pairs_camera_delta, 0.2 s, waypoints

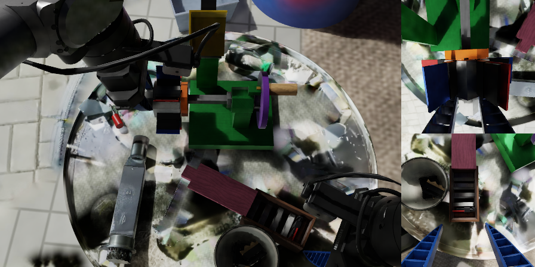R 192 159 715, -36 20 91, 46 -81 36, 72. L -94 -62 782, 23 41 88, -2 91 -42, 30. Camera 797, 0 -41 -91

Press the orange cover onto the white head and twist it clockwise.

R: position x=+0 y=+0 z=+0 rotation rx=+0.0 ry=+0.0 rz=+0.1 grip=+1 | L: position x=+13 y=+0 z=+0 rotation rx=+0.1 ry=+0.0 rz=+0.0 grip=-30
